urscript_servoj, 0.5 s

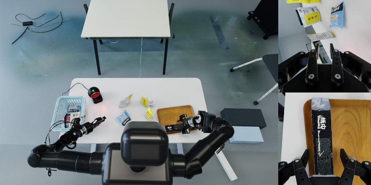R joints 80 -48 -45 77 42 16 -27, 326 -308 58, 10 35 -93, 99 9 14, 71. L joints -13 67 -24 -95 46 -9 -29, 333 260 147, 64 -64 -43, -15 44 -88, 29. Camera -92 -5 1313, 49 1 -87, 3 -100 0
servoj([1.4010, -0.8348, -0.7895, 1.3448, 0.7408, 0.2871, -0.4646]) # right
rq_move(47) # right
servoj([-0.2297, 1.1634, -0.4232, -1.6579, 0.8021, -0.1580, -0.5035]) # left
rq_move(170) # left

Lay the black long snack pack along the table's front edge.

servoj([1.3219, -0.7512, -0.7754, 1.2785, 0.7586, 0.2858, -0.4255]) # right
rq_move(165) # right
rq_move(171) # left
